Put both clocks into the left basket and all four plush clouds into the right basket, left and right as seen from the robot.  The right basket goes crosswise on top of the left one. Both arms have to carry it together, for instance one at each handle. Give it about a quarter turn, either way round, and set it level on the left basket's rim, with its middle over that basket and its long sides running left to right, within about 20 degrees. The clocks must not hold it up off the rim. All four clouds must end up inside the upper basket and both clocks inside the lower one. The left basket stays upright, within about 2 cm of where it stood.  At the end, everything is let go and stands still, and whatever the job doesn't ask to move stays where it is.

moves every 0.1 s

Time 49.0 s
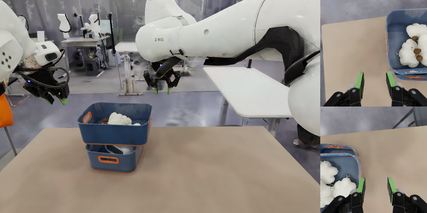C525 R501571435503594533600500493040e567522314 L408571410503587550600501492041e394505259

R498501501 L502501501
hold
R499498500
hold
hold
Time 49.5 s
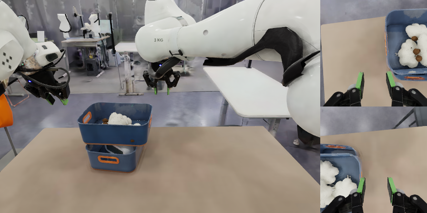C525 R501572435502594534600500493040e566522314 L408571410504587550600500492041e394505260

hold
hold
hold
hold
hold
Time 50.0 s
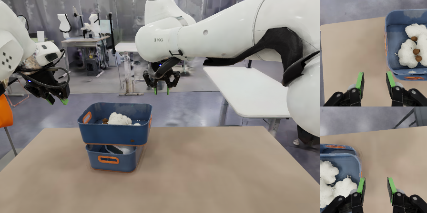C525 R501572435502594534600500493040e566522314 L408571410504587550600500492041e393505260

hold
hold
hold
hold
hold
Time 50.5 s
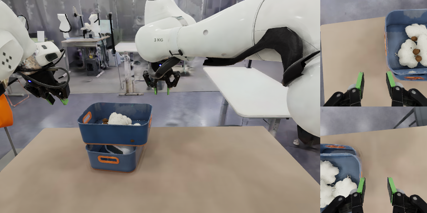C525 R501572435502594534600500493040e566522314 L408571410504587550600500492041e393505260

hold
hold
hold
hold
hold
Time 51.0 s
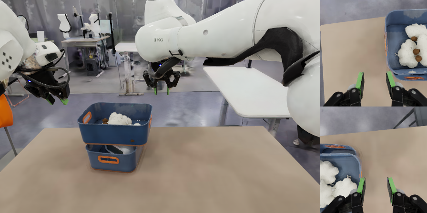C525 R501572435502594533600500493040e566522314 L408571410504587550600500492041e393505260

done
